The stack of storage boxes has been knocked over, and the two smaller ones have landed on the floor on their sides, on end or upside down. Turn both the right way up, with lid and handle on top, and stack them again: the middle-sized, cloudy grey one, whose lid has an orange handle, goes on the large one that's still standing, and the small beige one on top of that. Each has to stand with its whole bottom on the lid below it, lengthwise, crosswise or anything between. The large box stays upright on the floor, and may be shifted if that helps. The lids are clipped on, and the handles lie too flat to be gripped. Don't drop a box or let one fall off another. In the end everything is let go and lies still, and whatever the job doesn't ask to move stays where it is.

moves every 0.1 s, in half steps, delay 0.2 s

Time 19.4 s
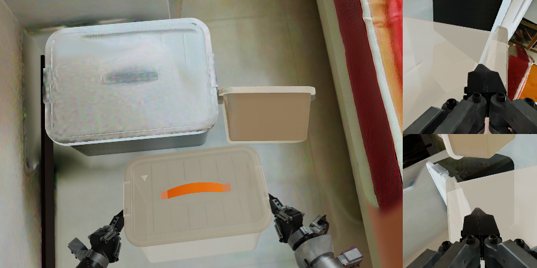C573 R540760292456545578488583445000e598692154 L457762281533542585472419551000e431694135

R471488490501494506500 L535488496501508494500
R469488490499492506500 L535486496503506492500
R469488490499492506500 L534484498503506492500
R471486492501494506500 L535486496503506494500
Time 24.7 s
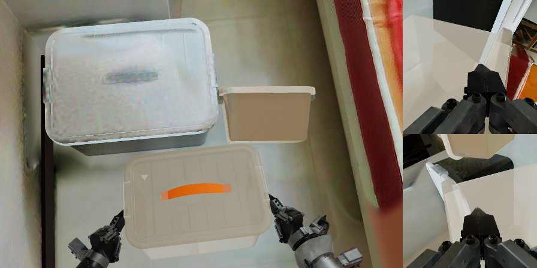C573 R540760292456545577488583445000e597692153 L457762281533542585472419551000e431694135

R469484492501494506500 L535488496501506494500
R469484492501492506500 L535488496501506492500
R468468494513490506500 L533468496514508498500
R468450496526490503500 L533450496526508503500
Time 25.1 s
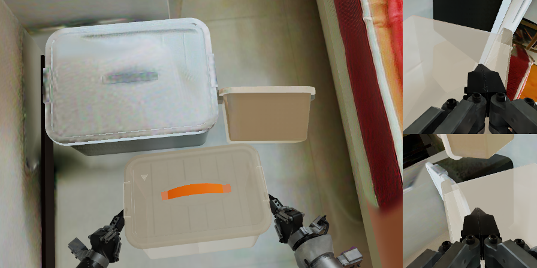C573 R540760292456545577488582445000e597692153 L457762281533542585472419551000e432693135

R470446496530490502500 L533446494530506506500
R468444498532490504500 L531444498533506506500
R467444504532488502500 L530444504533504508500e492492497
R467444508532488502500 L525446507531504508500e486498502
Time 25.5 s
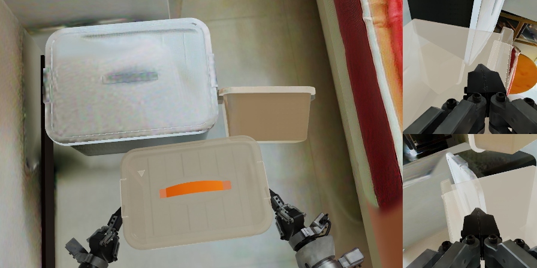C573 R540751294454531584490592461000e597691153 L457754282530528591479409535000e434691133

R465438520532490502500 L527440513531504510500
R461436525530490502500 L521438523531502514500
R456428547524490503500 L516430546527498513500
R452426563518490502500 L512426564520498515500e486540529
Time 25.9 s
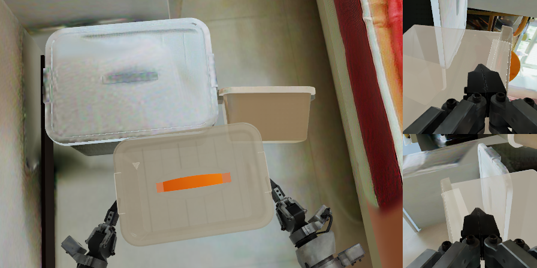C573 R538741298452512587494598483000e597695155 L456743285527510596490401513000e434692134

R454432565514490504500 L514430568515498510500e475544537
R456444559510490503500 L518446565511502507500
R459456557506490503500 L520456563507502505500
R464468530503492504500 L524466537506504503500
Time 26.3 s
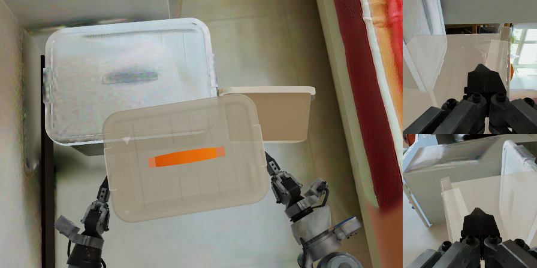C573 R535730311451503587495600493000e596705163 L452733298520502598501400502000e433700139

R462472530504492502500 L524468537506504501500
R456478543502492502500 L520476553504504500500e482542546
R455468557506490503500 L518468567506502501500e478550560
R462476530504490502500 L525478539504506500500
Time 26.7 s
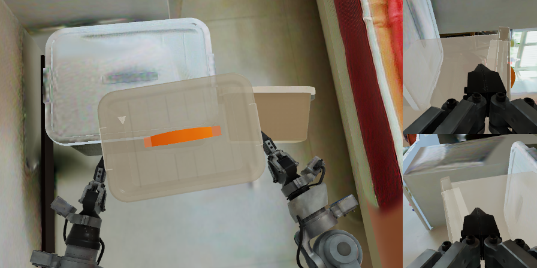C573 R532727322450503587495600494000e596713171 L449729308516501599506400500000e432708146

R458484529502490502500 L522486537504508499500
R450490542502490502500 L514494552500506496500
R447484556504490502500 L512490564500506496500
R445488554502490502500 L510490564501508494500
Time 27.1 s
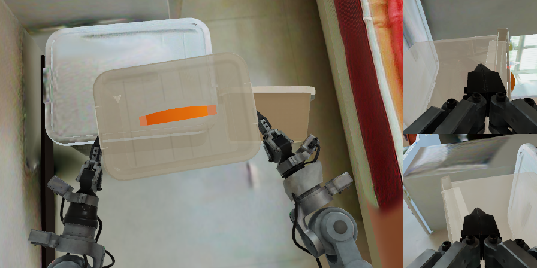C573 R529725333449502586496600495000e594721182 L447726319514500599507400499000e429715155

R441492553500490500500 L506494563499508492500
R442494545500490500500 L507494555497508492500
R438492543500490500500 L505494555497508490500
R436498546498490500500 L505496559496508487500
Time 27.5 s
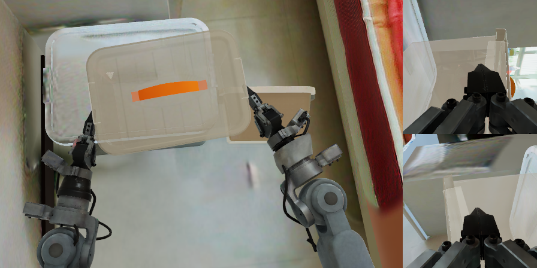C573 R525725347448503585497600495000e591728197 L442727332513502599504400501000e428723168

R441494535498490500500 L508496547497508490500
R441496535498490500500 L508494547497508490500
R434500542496488500500e491510573 L505502555494508487500
R442498529498490500500e499504558 L511496542497508492500
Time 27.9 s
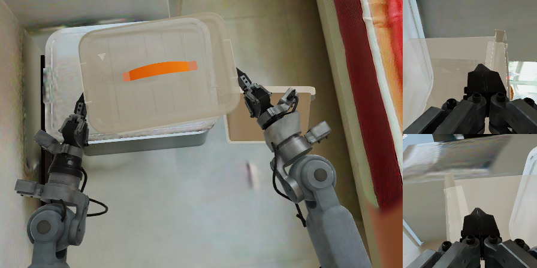C573 R519726358447506585499600492000e588732209 L437728343513505599496400505000e426728179

R442500527498490500500 L513498542497508492500
R440508533496490500500 L510506550494508487500
R445500521498490502500 L514498536497508492500
R450504514496490501500 L519504529497508496500
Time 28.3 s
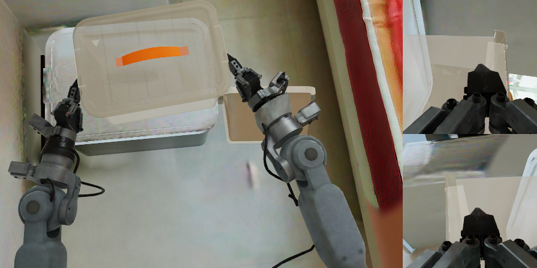C573 R514728368447510584502599489000e586733221 L432730353513509599489401510000e425730188

R452512514494490501500e501496540 L523514529495508495500
R452508514496490501500e505494541 L523510529497508496500
R459510505498492500500 L530514518496510498500
R464512496500492502500 L535518510498510498500
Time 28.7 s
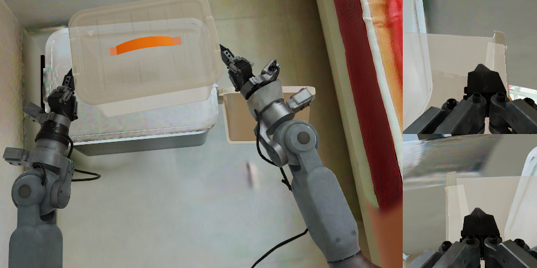C573 R510731375445514583502599485000e584733229 L428732359513512598486402514000e424732196

R467512492500492502500 L537516507498510498500
R467508490500492502500 L538512505500508500500
R467502488500492502500 L538504503500508500500
R467506486498492502500e509496509 L538508501500508498500
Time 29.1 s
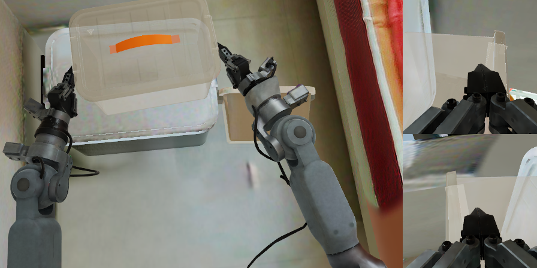C573 R510734377445515582503599484000e585733232 L427735362514514598486402516000e423732199

R466510486498492502500e511494509 L536510502500508498500
R467514488500492500500 L538514503500508500500
R469514486498494500500 L540514501498510500500
R470510484498494500500 L541512497498510498500
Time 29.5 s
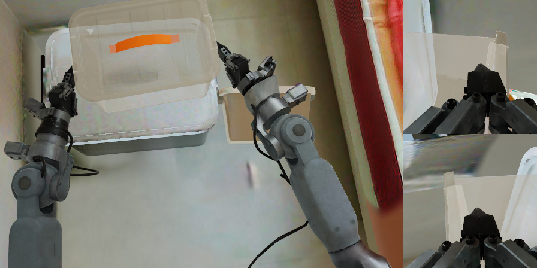C573 R509735378445515582503599484000e586732234 L427736363513514598487402516000e423732199

R470504484500494502500 L539510497498508498500
R470502484500492502500 L539508497498508498500
R470502482500492502500 L539506497498508498500
R470502482500492502500 L539508497498508498500
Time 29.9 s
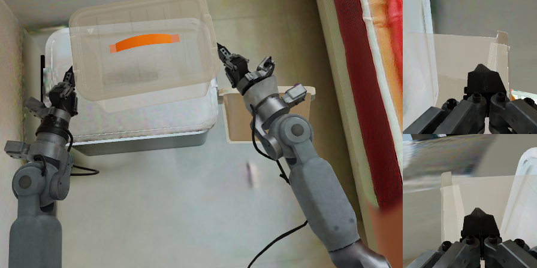C573 R509736378445516582503599483000e586732234 L427737363514514598487402516000e423732200

R470502482500492502500 L539506497500508498500
R470502482498492502500 L539506497500508498500
R470500482498492502500 L539506497498508498500
R470500482500494502500 L539506497498508498500
R470498482500494502500 L539506497498508498500
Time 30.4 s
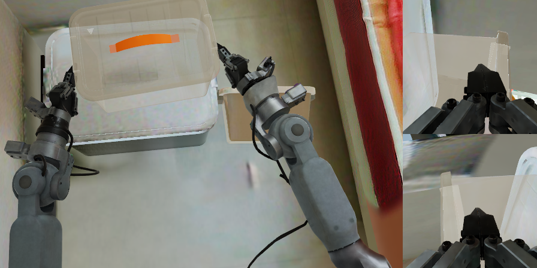C573 R509736378445516582503598483000e586732234 L427737363514514598487402516000e423732200

R470500484500494502500 L539506497500508498500
R470500484500492502500 L539504497500508498500
R470500482500492502500 L539506497498508498500
R470500482500492502500 L539504495498508498500
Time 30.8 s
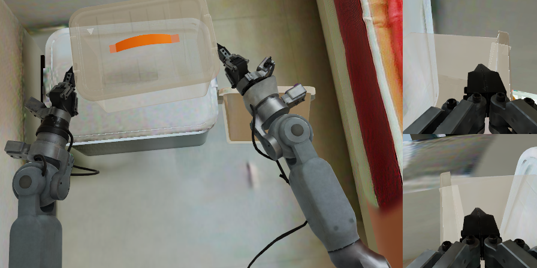C573 R509736378445516582503598483000e586732234 L427737363513514598487402516000e423732200

R470500484500492502500 L539504495498508498500
R470500482500492502500 L539504497500508498500
R470500482500492502500 L539504497500508498500
R470498482500492502500 L539504497500508498500
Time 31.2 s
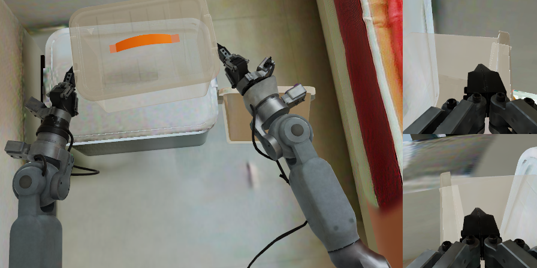C573 R509736378445516582503599483000e586732234 L427737363513515598487402516000e423732200

R470500482500492502500 L539504497500508498500
R470500482500492502500 L539504497500508498500
R496496485500502500500 L511504489498500500500
R522494487498510498500 L486504484498492502500
R548496490497516496500 L477504475496486501500
R571496499497520496500 L469502470494480501500
R556496501496516498500 L483498476496486501500
R548510500489514495500 L501502460496492500500
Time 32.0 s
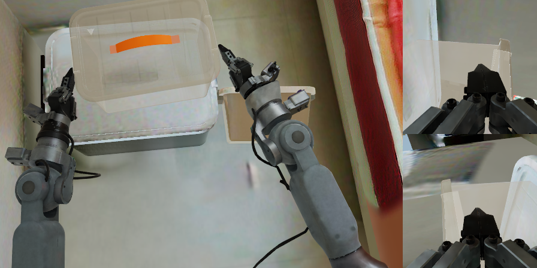C573 R514736376452518586503598481000e586733230 L424738359506517598487403518000e425732196

R557522499481516494500 L506510438492492499500
R538510501488510497500 L508510455494496499500
R530512500486508496500 L510506455496498500500
R534528498477512493500 L508512438494496497500e495480441
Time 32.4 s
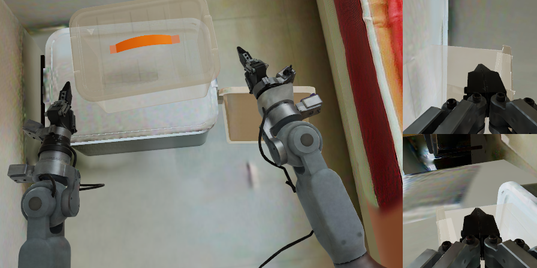C573 R525739377462528588504596471000e588732228 L424739351499521598485403521000e428731188

R530512504484510496500 L510514449494498497500e490482450
R524510505486508496500 L512512449494500499500
R530526502478510495500 L514514437492498497500
R524518503482508496500 L511516445492498497500
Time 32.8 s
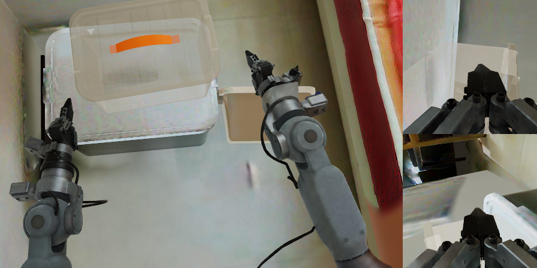C573 R530744376469541586506591458000e588732230 L425741341497525597484404524000e428729179

R524518503482508496500 L511514447493498495500
R528530501476510495500 L510518437493498495500
R524524505482508496500 L509518445492500497500e494470449
R524524505482508496500 L511522445491500495500e492470455
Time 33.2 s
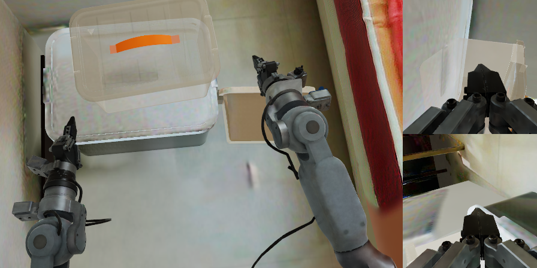C573 R535750376476556580506583444000e587732235 L427744330497530595481406529000e429725169

R528536501476510495500 L516524439489498495500
R526530503480508496500 L515528441489498495500
R524528505483508494500 L523532448487502490500
R526534503481508494500 L529540447485504488500
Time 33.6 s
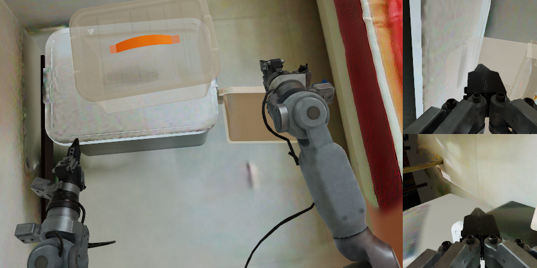C573 R540756377483568571505573432000e586730242 L429749318497537593478409535000e430719159

R526534503480508496500 L533542448485504488500
R518520502488504497500 L520526466491502493500e490480481
R514518504490504497500 L526528473491502491500e486482486
R516526500484504496500 L538540466488506486500
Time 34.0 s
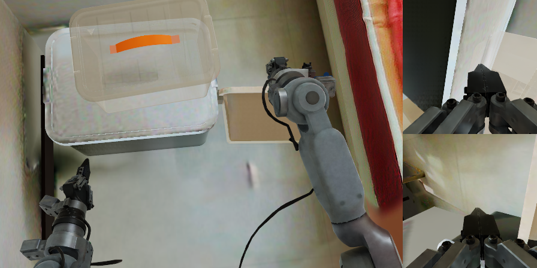C573 R545763377489577562503563422000e585729248 L434756309501545589472415544000e431714153

R520530502482506496500e504484533 L546552457484508484500
R512518503490504497500 L528536473489506491500
R512518501492502497500 L531536478489506491500
R514526500488504497500 L542546473488506486500
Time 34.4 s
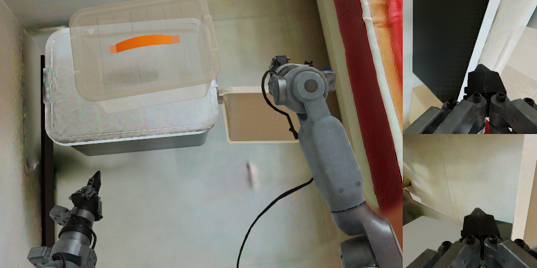C573 R548768377492583555503555417000e585727253 L440763303508552585466421551000e429712151

R516528502486504496500 L546554467486508484500
R512522503488504499500 L542550471484508484500
R510518501492502499500e507486521 L535542478488506486500
R506516501494502499500e512486516 L528532485491504489500
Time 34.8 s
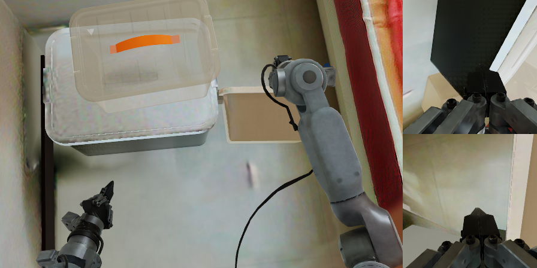C573 R551773377495588548502548412000e585725257 L448772297517558580462429560000e429711150

R510514501494502497500 L524528487491504491500
R504506502 L515514494497502496500
R504506500 L513510496497502496500
R502506500498500500500 L515514494495502493500
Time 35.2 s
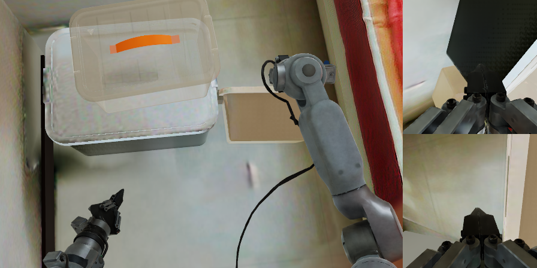C573 R552776378497590544501544410000e586723260 L452778295524561575459436565000e429712151

R502508500496500500500e509490511 L515514494497502494500
R502506500e511490511 L513514494497502496500
R506504501498502498500 L513514494497502496500
R504506500 L515512496497502496500
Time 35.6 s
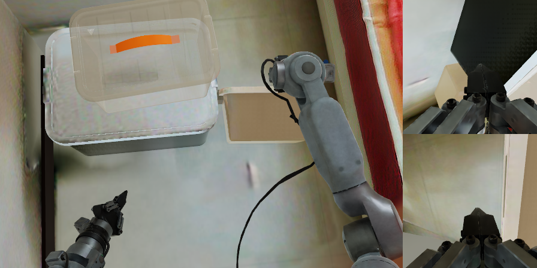C573 R552777377496591542501542409000e586722261 L454780294526562574457439567000e429713152

R502506500498500500500 L513512494497502496500
L511506495e490498503
Re507494505 L506504497
Re507494505 L504502499
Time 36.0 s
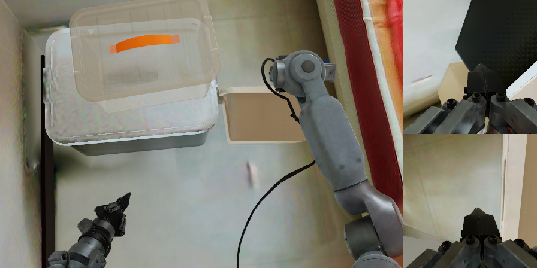C573 R553778378498591541501541409000e587721262 L456782293529563572456442569000e429713153

R504498502
hold
hold
hold
